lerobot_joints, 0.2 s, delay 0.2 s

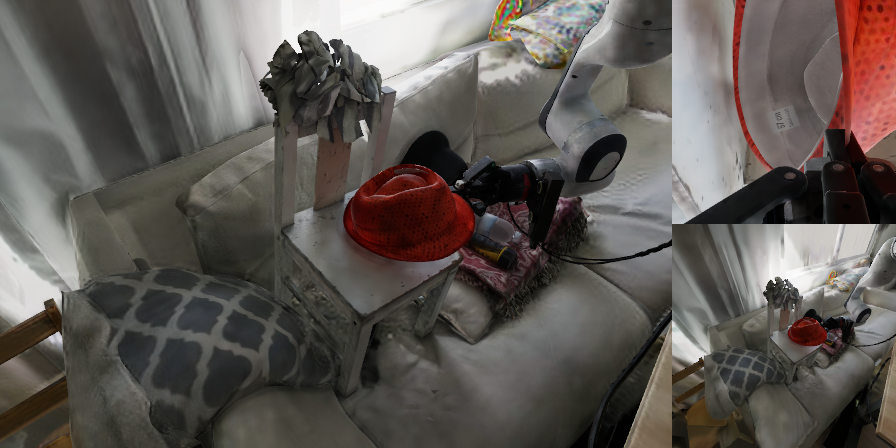R joints -25 66 -10 -106 98 77 -73, 549 -48 308, 57 82 8, 7 -14 99, 3. Camera 250 559 828, 53 -51 -67, -73 -68 -6
{"j1.pos": -24.6, "j2.pos": 65.6, "j3.pos": -10.2, "j4.pos": -106.1, "j5.pos": 98.3, "j6.pos": 77.4, "j7.pos": -73.2, "grip.pos": 3}

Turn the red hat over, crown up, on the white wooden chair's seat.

{"j1.pos": -25.9, "j2.pos": 72.7, "j3.pos": -7.6, "j4.pos": -95.5, "j5.pos": 98.3, "j6.pos": 75.2, "j7.pos": -73.5, "grip.pos": 0}
